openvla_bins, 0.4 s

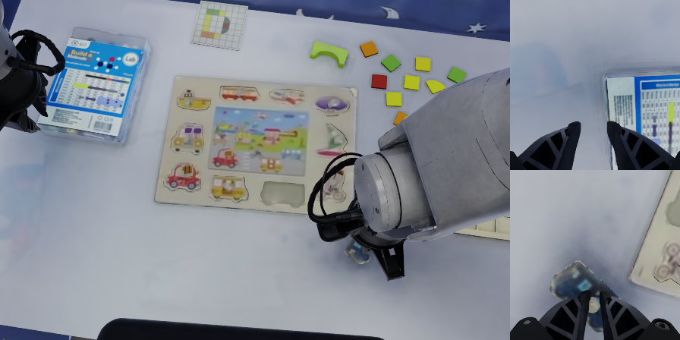R 162 95 742, 0 33 94, -22 -92 33, 10. L -315 -74 758, 0 33 94, 25 -91 32, 24. Camera 794, 0 -33 -94

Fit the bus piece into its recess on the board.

128 123 113 128 128 128 0 128 128 128 128 128 128 73
